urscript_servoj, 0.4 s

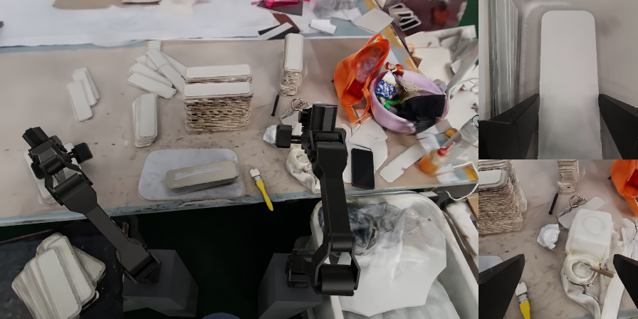R joints -1 70 73 -44 -1 1, 353 -229 269, 76 1 -65, -1 -100 -3, 86. L joints 47 127 93 -27 7 13, 376 602 14, 41 27 -87, 54 -84 0, 55. Camera -180 -38 947, 54 0 -84, 3 -100 2
servoj([-0.0140, 1.2186, 1.2738, -0.7600, -0.0212, 0.0214]) # right
rq_move(0) # right
servoj([0.8176, 2.2205, 1.6152, -0.4663, 0.1243, 0.2248]) # left
rq_move(93) # left

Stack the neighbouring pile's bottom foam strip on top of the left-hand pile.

servoj([0.8261, 2.1714, 1.7266, -0.6298, 0.1270, 0.2304]) # left
rq_move(100) # left
